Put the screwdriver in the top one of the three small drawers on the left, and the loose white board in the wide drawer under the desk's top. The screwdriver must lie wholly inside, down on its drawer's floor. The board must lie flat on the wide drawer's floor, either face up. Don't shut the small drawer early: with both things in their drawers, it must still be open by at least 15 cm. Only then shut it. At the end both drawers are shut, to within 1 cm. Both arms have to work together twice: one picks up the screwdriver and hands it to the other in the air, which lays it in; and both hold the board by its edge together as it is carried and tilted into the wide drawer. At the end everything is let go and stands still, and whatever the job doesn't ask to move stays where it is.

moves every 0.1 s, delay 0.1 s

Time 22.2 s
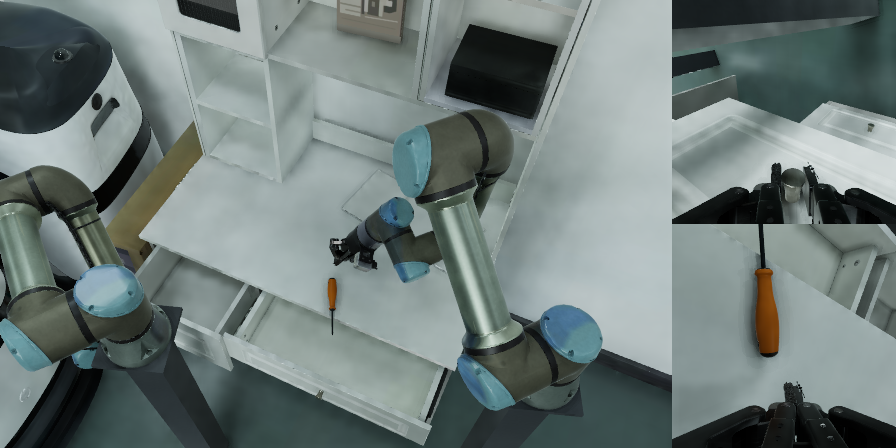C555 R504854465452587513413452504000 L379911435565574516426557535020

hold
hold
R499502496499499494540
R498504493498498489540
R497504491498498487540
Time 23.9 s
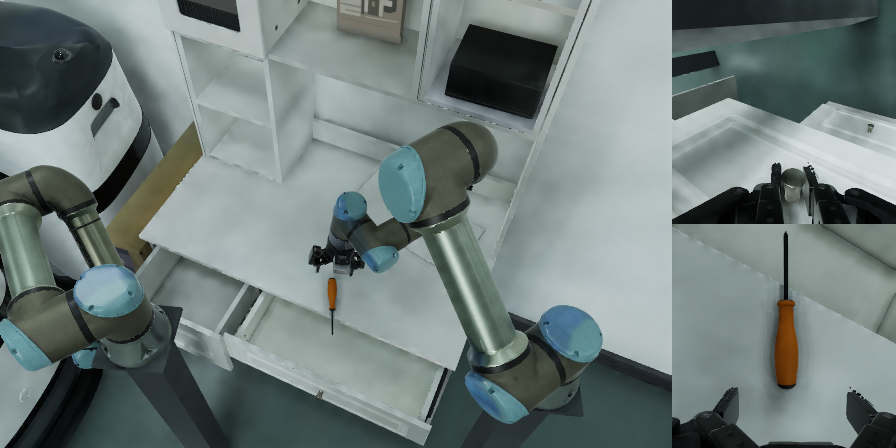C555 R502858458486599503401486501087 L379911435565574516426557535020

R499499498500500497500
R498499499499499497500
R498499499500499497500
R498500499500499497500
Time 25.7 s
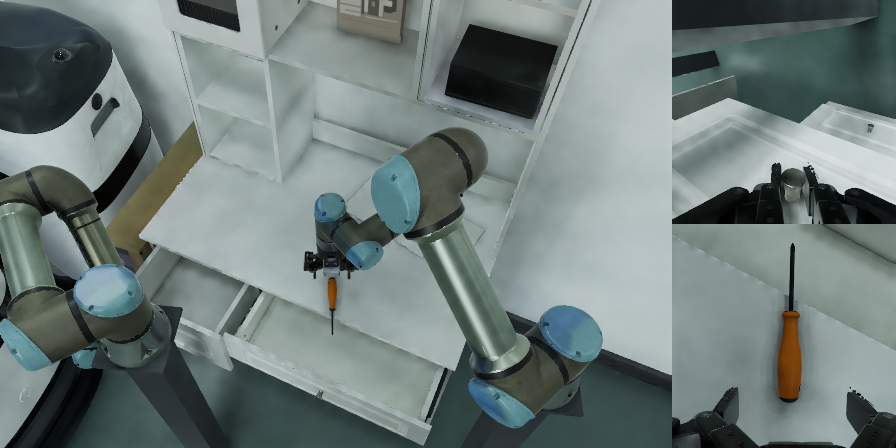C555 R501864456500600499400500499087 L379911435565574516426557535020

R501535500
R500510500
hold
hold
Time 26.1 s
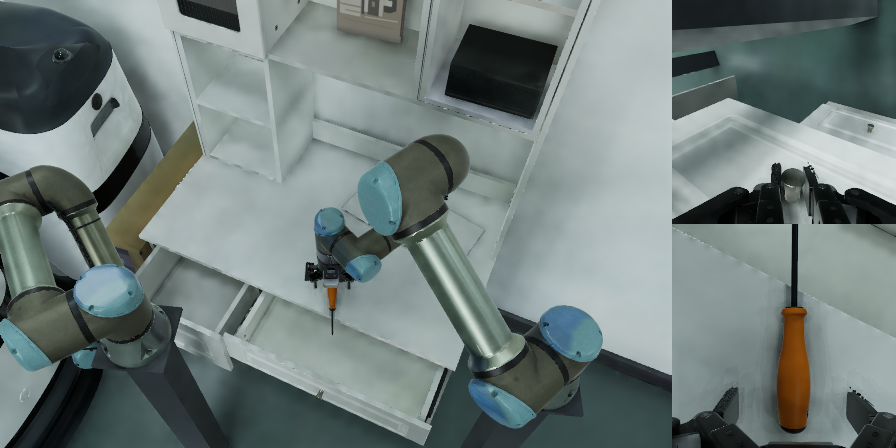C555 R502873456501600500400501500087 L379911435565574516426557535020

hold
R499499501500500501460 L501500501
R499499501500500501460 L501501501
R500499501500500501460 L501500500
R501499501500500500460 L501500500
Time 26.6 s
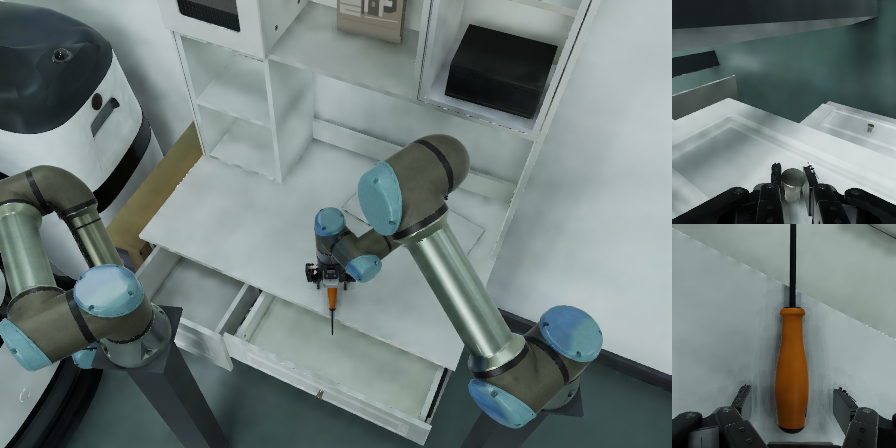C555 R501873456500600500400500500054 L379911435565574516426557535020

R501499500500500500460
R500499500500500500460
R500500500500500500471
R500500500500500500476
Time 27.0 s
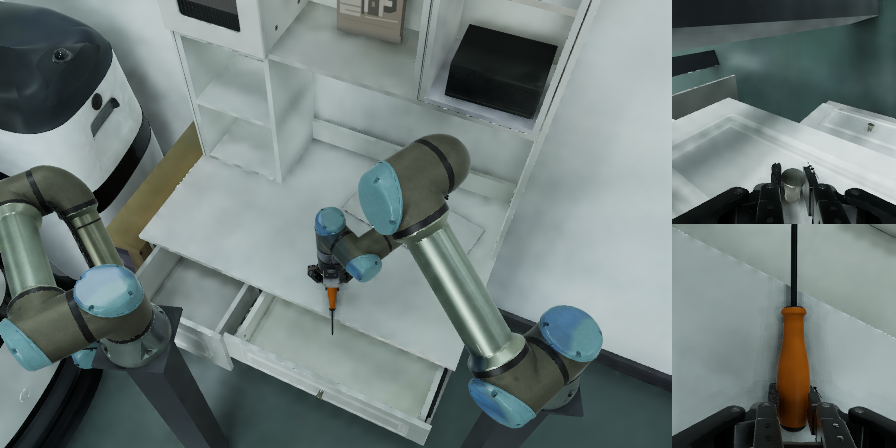C555 R501873456500600500400500500024 L379911435565574516426557535020

R500500500500500500476
R500494500500500500476 L500500499
R500488500 L500500498
R500483499 L500500498
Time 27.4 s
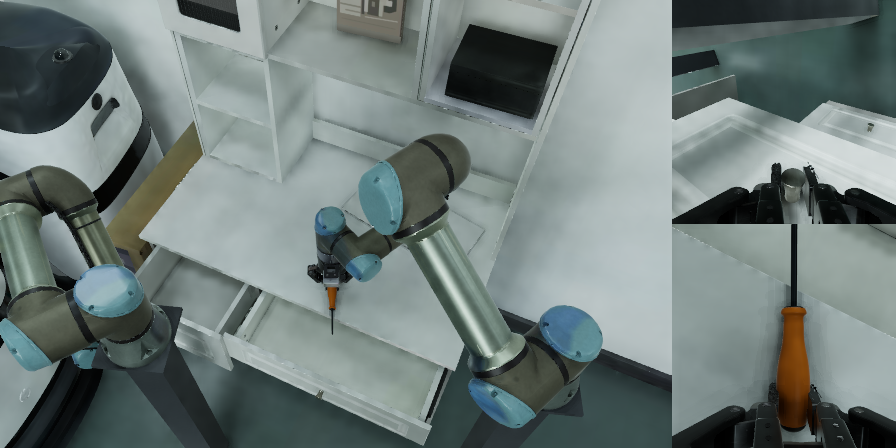C555 R501871456500600500400500500024 L379911435565574517426557535020

R500484499500500501490 L499501497
R500484499 L499501497
R500484499 L499501497
R500483500500501501490 L499501497
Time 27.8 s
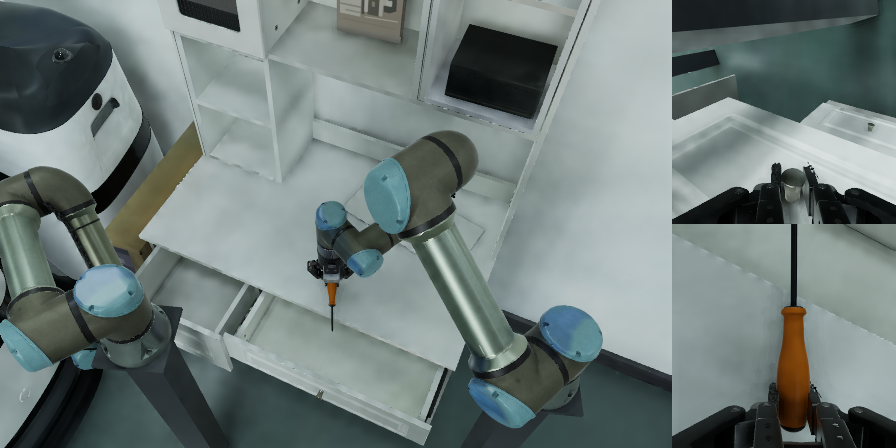C555 R501865456499600500400499500024 L379911435565574517426557535020

R500489500 L499501497
R500489498501504507490 L499501496
R499489496503506513490 L498501494
R499486494504509518490 L497501492
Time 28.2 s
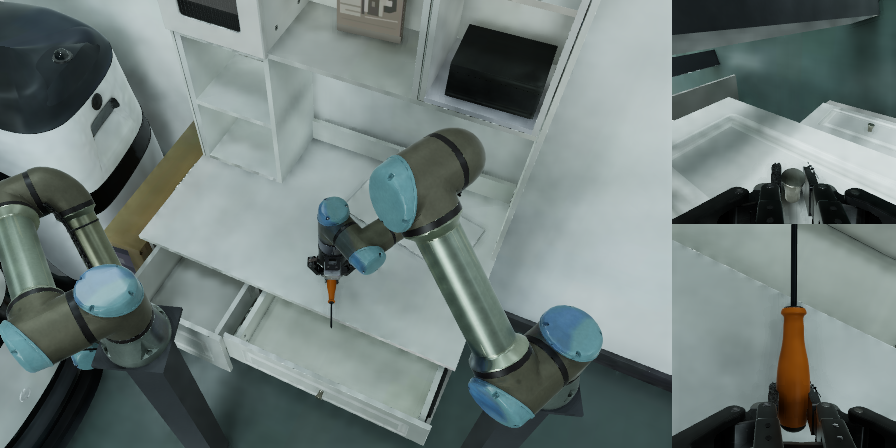C555 R501861455494600501400494503024 L379911434565574517426557535020

R498488494504509519490 L497501492
R499489494503509519490 L497501492
R498490494503509519490 L497501492
R499491493503509519490 L497501492
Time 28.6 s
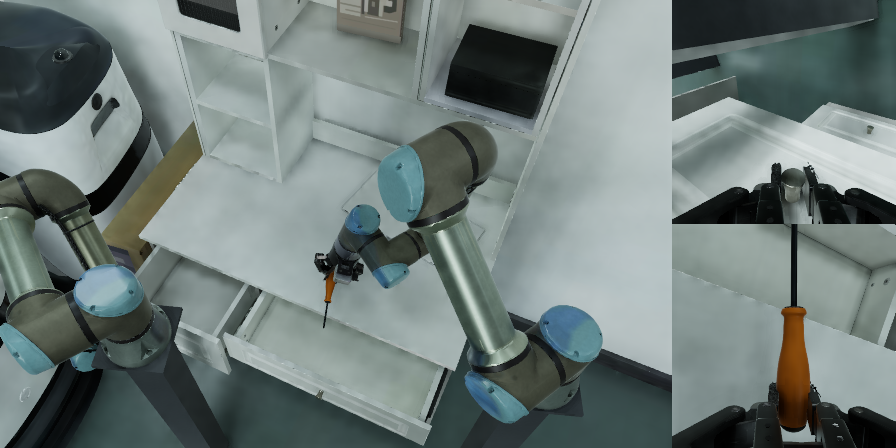C555 R500856453468594510407467514024 L378911432565574517426557535020

R499491493503510519490 L497501492
R500491493503509519490 L498501494
R500491493503509519490 L499501496
R500491493503509519490 L500501498499500500528
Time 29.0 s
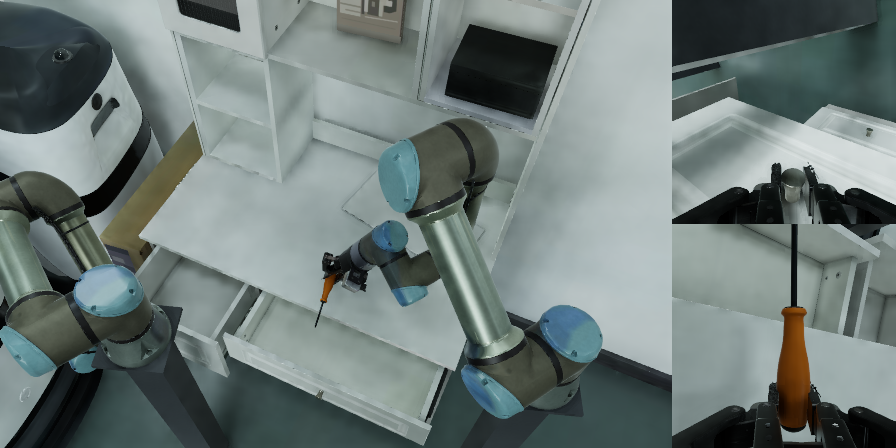C555 R500852451448583519419445521024 L377910430565574517426557535020

R499490493503510519490 L500501498499500500528
R499490493503510519490 L500501498499500500528
R500490493503509519490 L499500500500500500520
R501482496502506512490 L487480499500500500510
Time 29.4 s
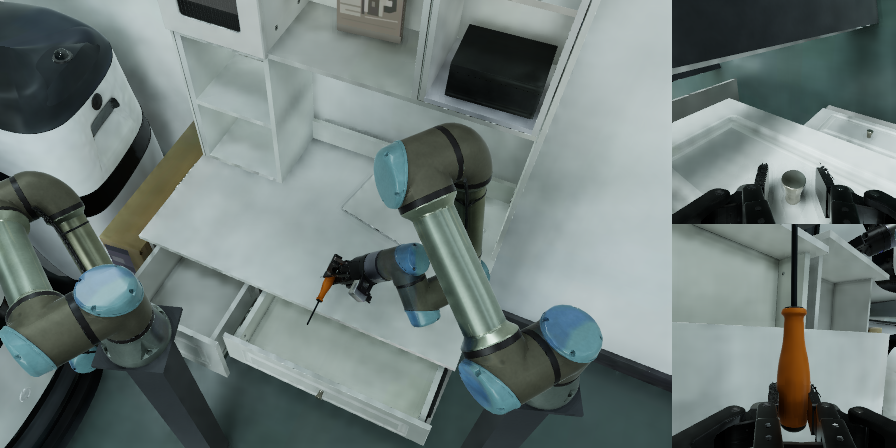C555 R499848449433567531438426527024 L377911430565574516426558535048

R501473498501502505490 L475459499
R500465499 L468441504
R499464499 L471440509
R500464499 L479439515
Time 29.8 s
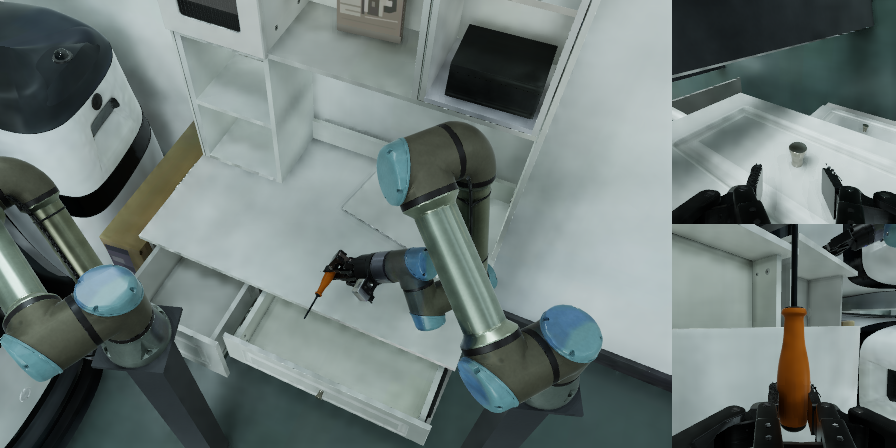C555 R499837448431564533442423527024 L368894431566574516426558535052

R500464500 L485438517
R500465499 L493437522
R499465500 L497437525
R500478499 L500460518
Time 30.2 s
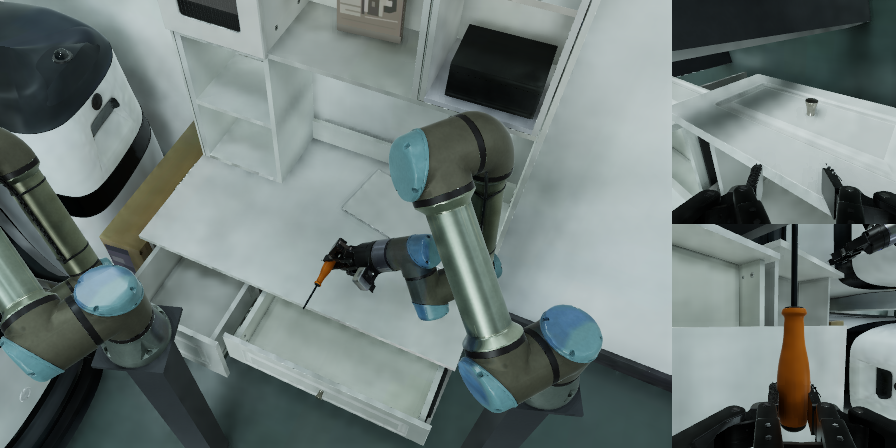C555 R499824448431564533442423527024 L364871438565574516426558535052

R500490500 L500483508
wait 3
L500500502
L502498506499500500500
L505496513498501501500
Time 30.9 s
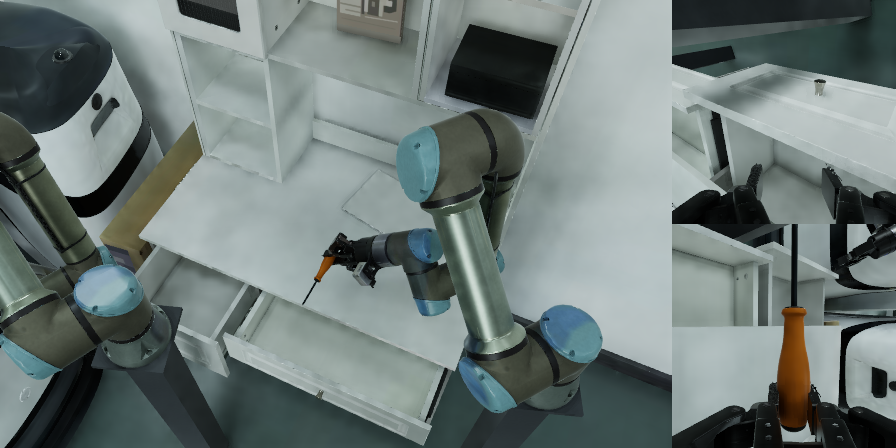C555 R499822448431564533442423527024 L365867441565574516426558535052

L509493521497502502500
L513491527497503502500
L519489531496503502500
L525486536495503502500
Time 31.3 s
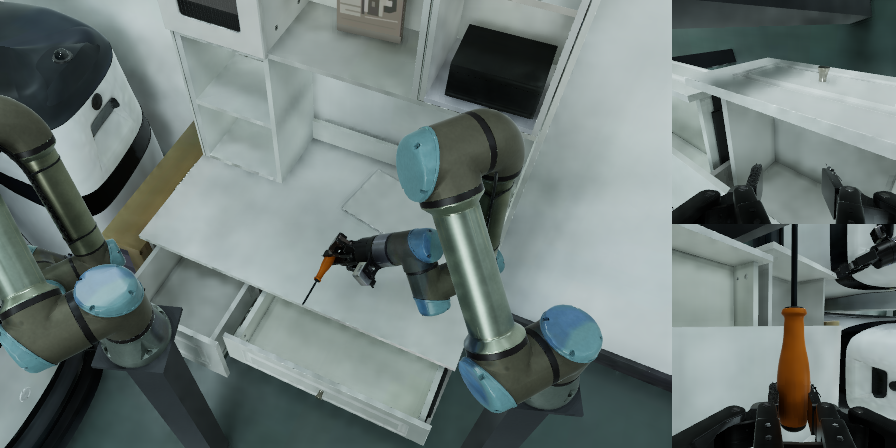C555 R499822448431564533442423527024 L369864449564576511426558535052

L533483540495503503500
L540481542495503503500
L549479541496504503500
L558476540496504502500
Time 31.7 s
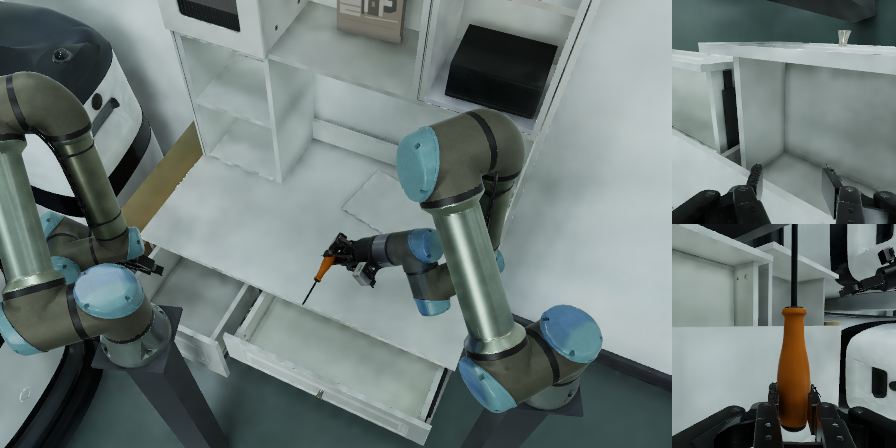C555 R499822448431564533442423527024 L384858463562578504425557534052

L567474536496504502500
L574472530496503501500
L581470523496504501500
L586468515496504500500
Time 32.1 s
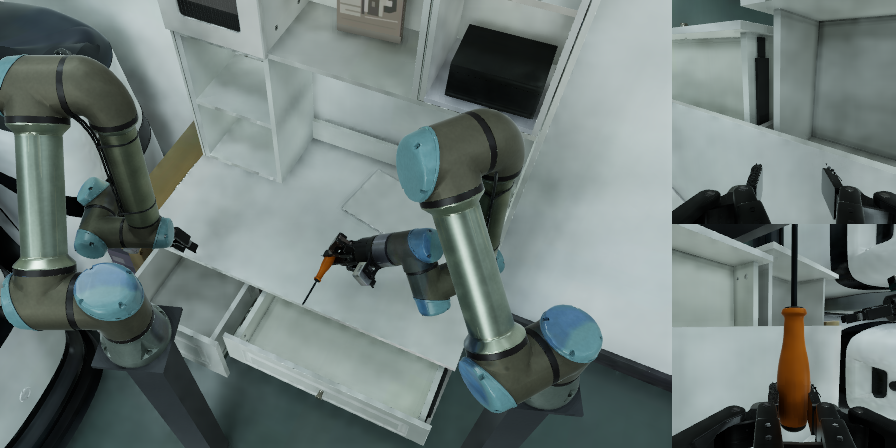C555 R499822448431564533442423527024 L410848474561580497426558534052

L590466506495504499500
L591465496495503498500
L591465486495504497500
L589465478495504497500
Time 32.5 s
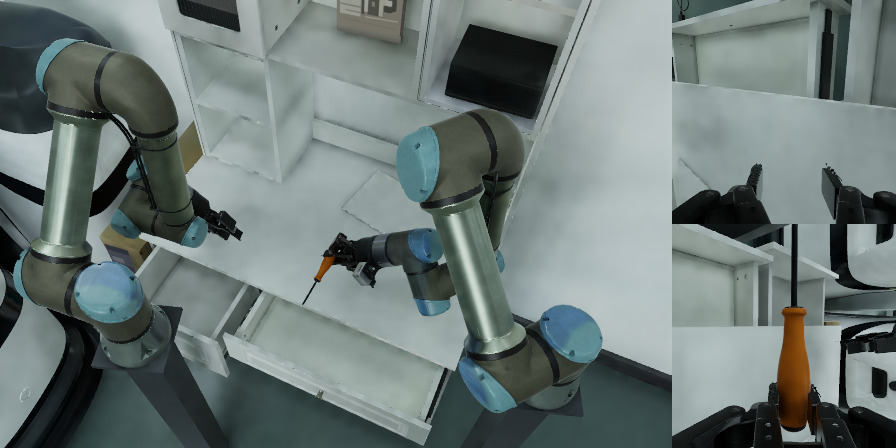C555 R499822448431564533442423527024 L443836473562578489429561534052

L583466470494504497500
L577466464494504497500
L569469460494504497500
L561471459494504498500
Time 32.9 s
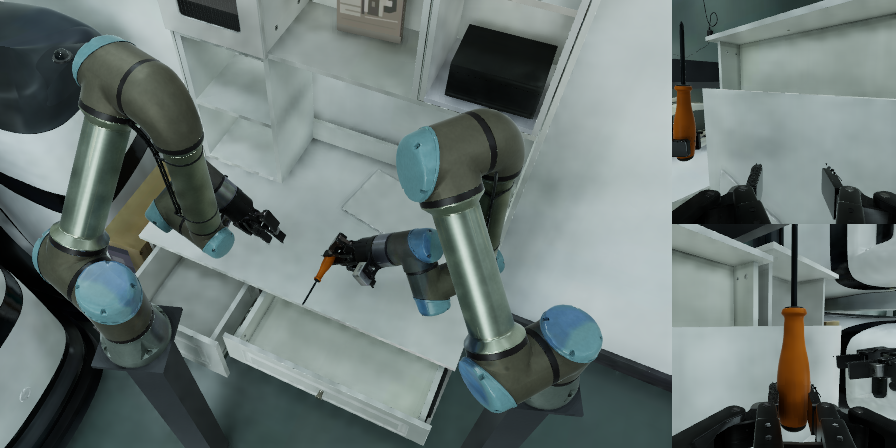C555 R499822448431564533442423527024 L468825462563575481432566533052

L551474460494503498500
L542477463495503498500
L533481468496502498500
L523486475497502499500
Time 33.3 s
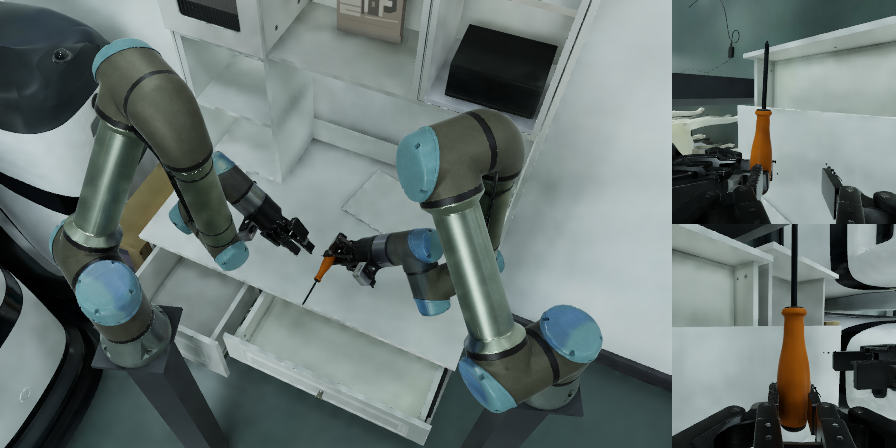C555 R499822448431564533442423527024 L488815446564571472436570531052

L513491485
L505496494
L501499499
hold
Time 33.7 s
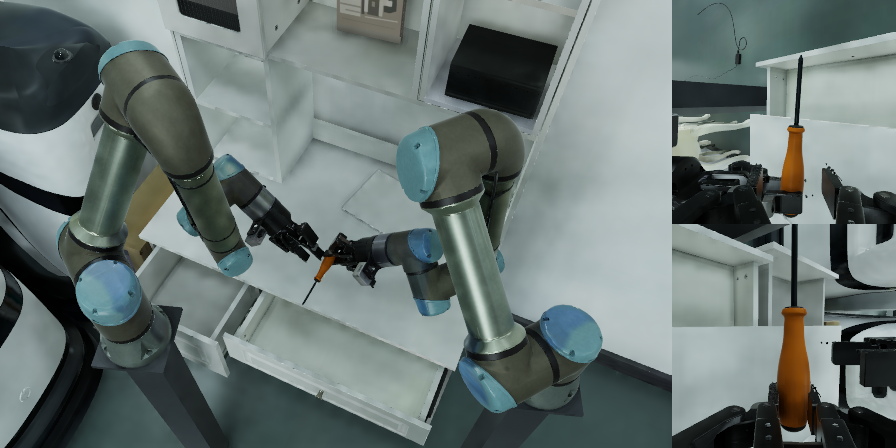C555 R499822448431564533442423527024 L491813442564571470436571530052

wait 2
L508509498
L522527491
L528535488
L518524491
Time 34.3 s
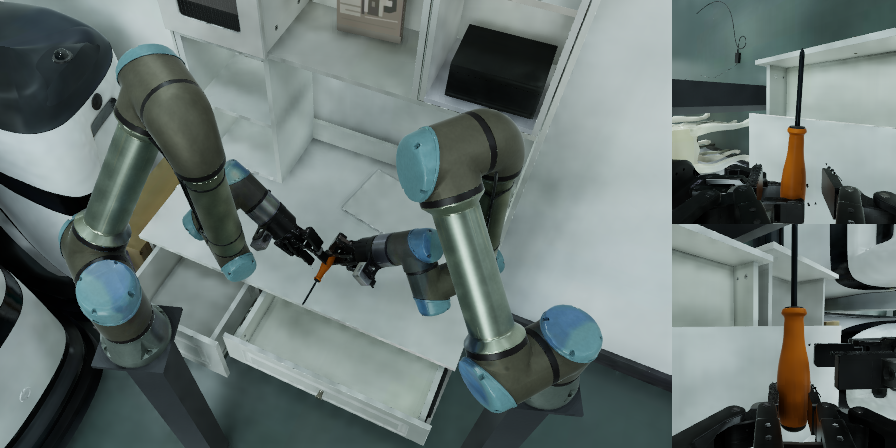C555 R499822448431564533442423527024 L495819440564571470436571530052

L505507498
hold
hold
hold
L500499500500500500460
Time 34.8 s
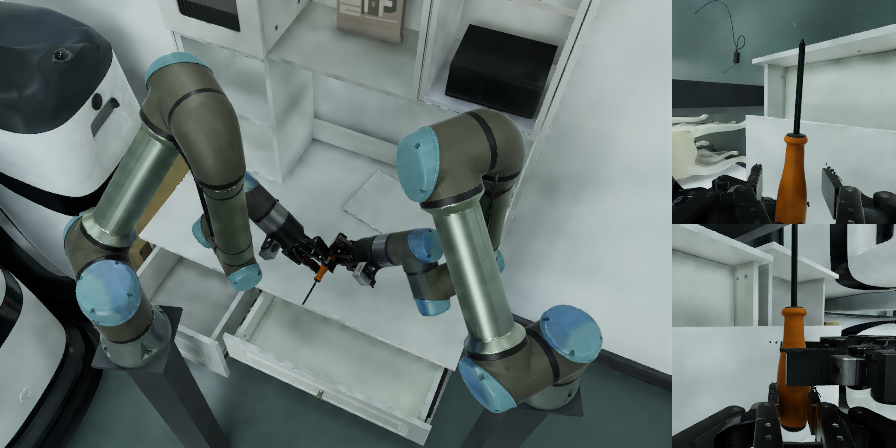C555 R499822448431564533442423527024 L498823438564571470436570530052

L500499500499500500460
L500499500499500500460
L500500500500500500466
L501500500500500500477
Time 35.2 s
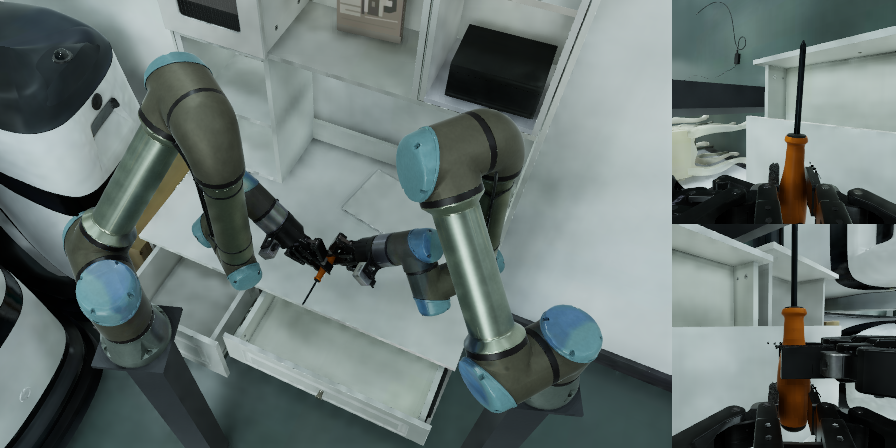C555 R499822448431564533442423527024 L498823438564571470436571530023

L500500501500500500477
L500500500500500500477
hold
hold
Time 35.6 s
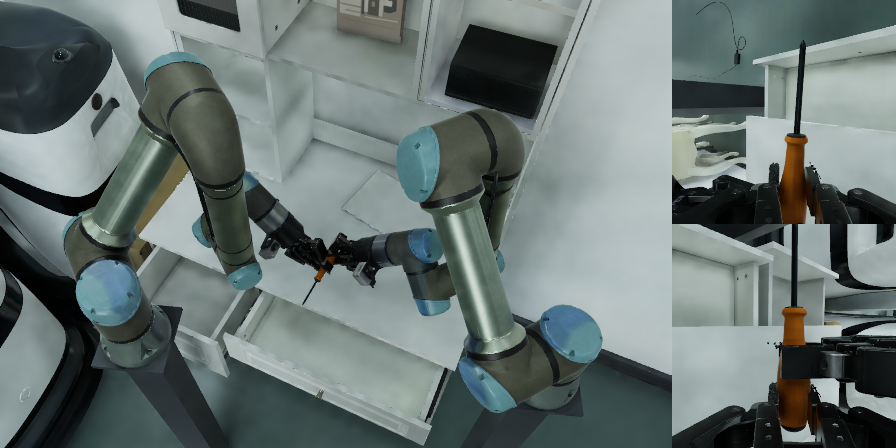C555 R499822448431564533442423527024 L498823438564571470436571530023

hold
hold
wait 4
R500500499500500500528
R500500499500500500528
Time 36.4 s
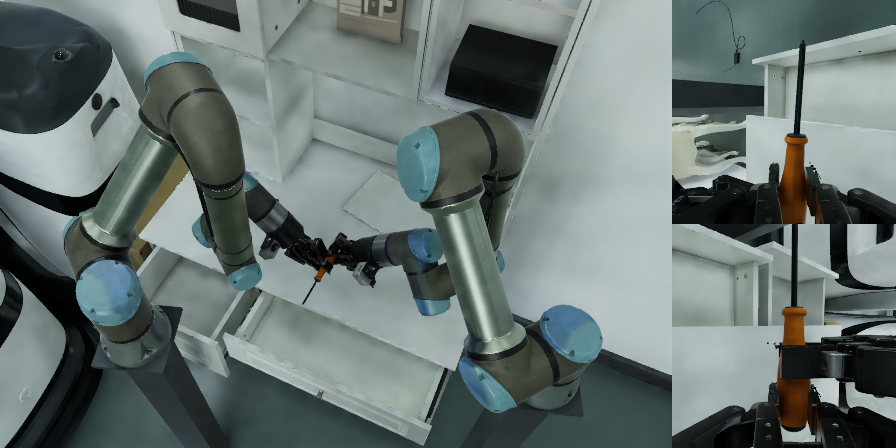C555 R499822448431564533442423527024 L498823438564571470436571530023

R500500499500500500528
R500500500500500500519
R500500500500500500506
hold
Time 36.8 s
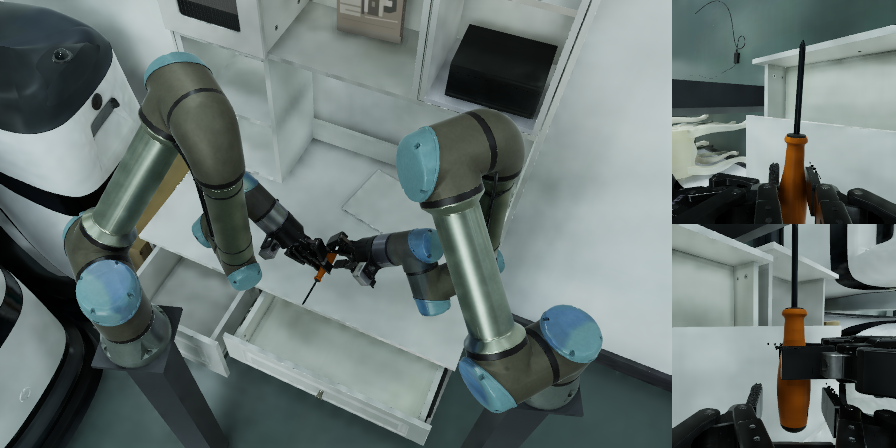C555 R499822448431564533442423527052 L498823438564571470436571530023

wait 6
R516485492499501499500
R533469484499502499500
R543458475498508496484
R538460473497513494484
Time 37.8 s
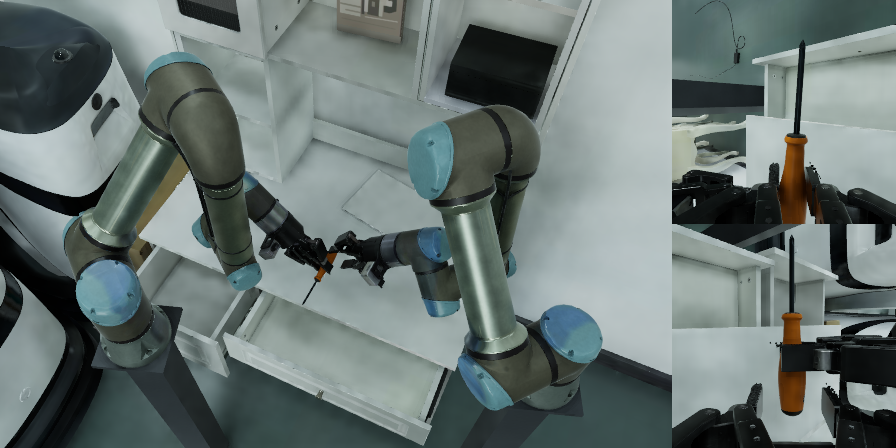C555 R508813443433566534441425530050 L498823438564571470436571530023

R535461470495518491470
R534462469494519491484
R522475479496512494486
R509489491499505498500
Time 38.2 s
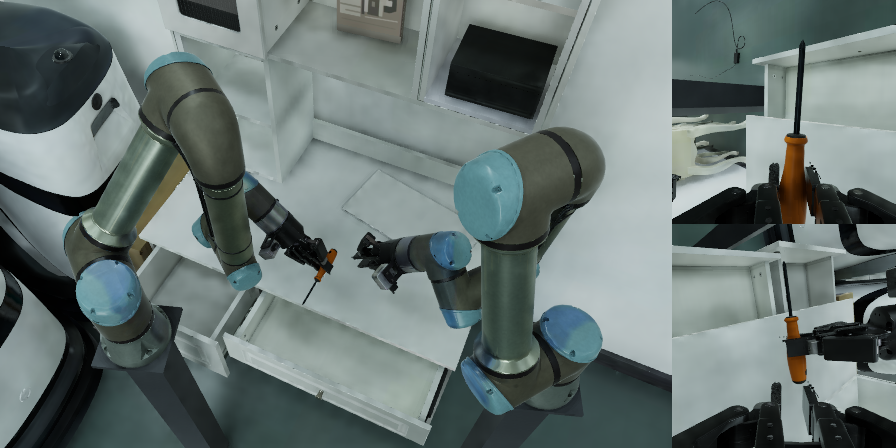C555 R520800432448574542443433547020 L498823438564571470436571530023

hold
hold
hold
hold
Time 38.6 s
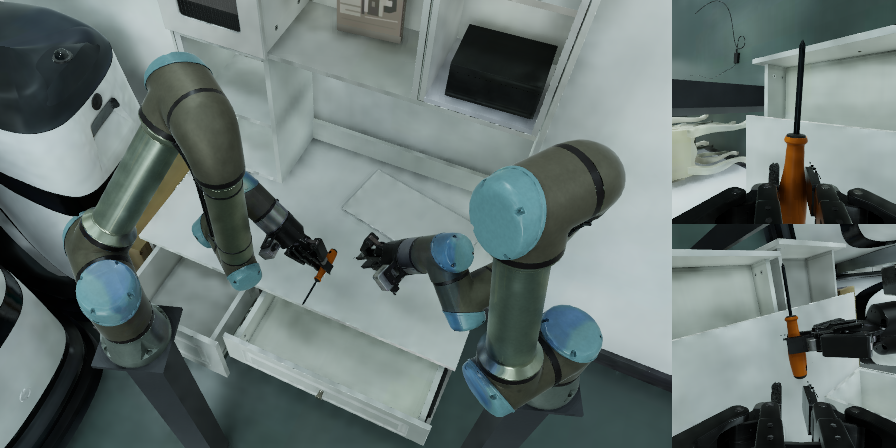C555 R520800432448574542442433547020 L498823438564571470436571530023

L494504507499497502490
L477516525498489507490
L449533550496476514490
L415550568494465522490
L384560572492456527490
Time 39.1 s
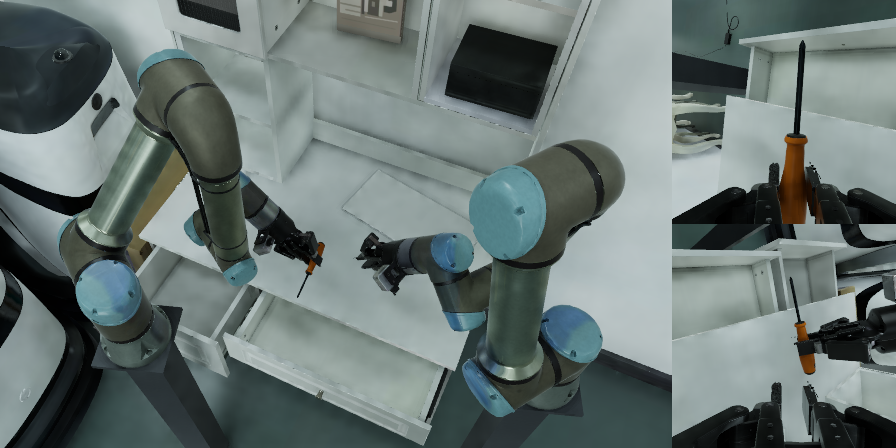C555 R520800432448574542442433547020 L483832453559579482421561510023

L416540545494470519490
L401541535493466520490
L378543526491461523490
L390538522492465520490
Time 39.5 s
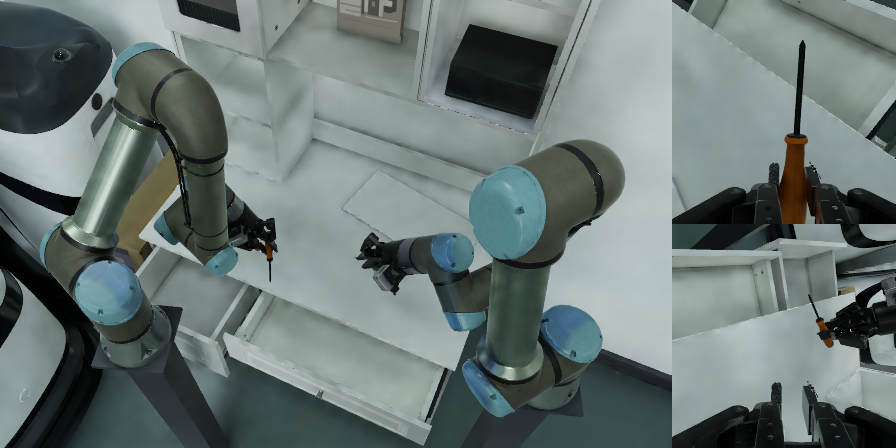C555 R520800432448574542442433547020 L445849471537593498413535465023

L390533503491466519490
L381531487490464521490
L394527486491468519490
L409519475492473516490
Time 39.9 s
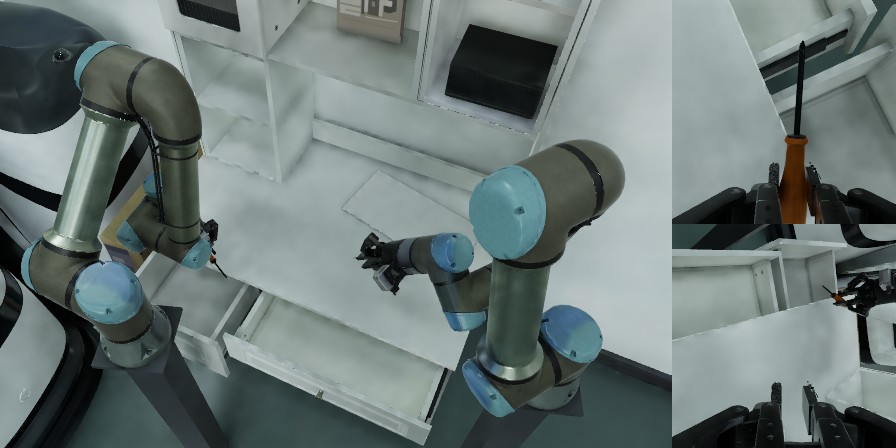C555 R520800432448574542442433547020 L403860471512599499432508427023

L418515467492474515490
L405516458490470517490
L443508470493481511490
L475503485497492505490
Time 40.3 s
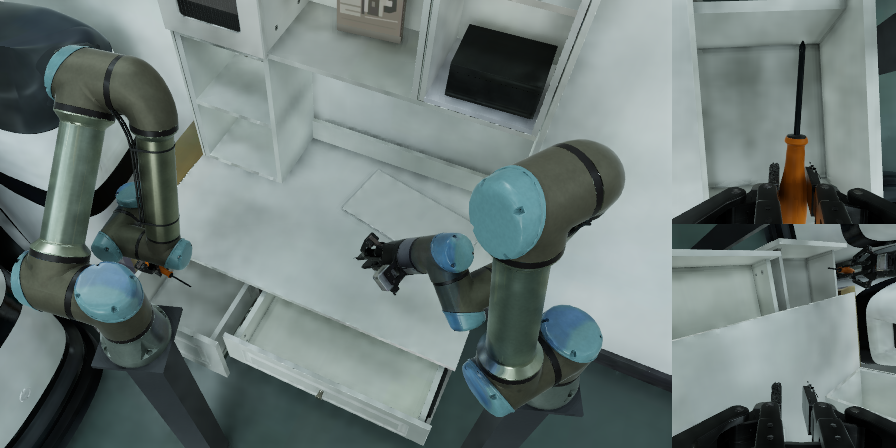C555 R520800432448574542442433547020 L376865461497600491456491411023

L494501494
L499501498
L499501498
hold
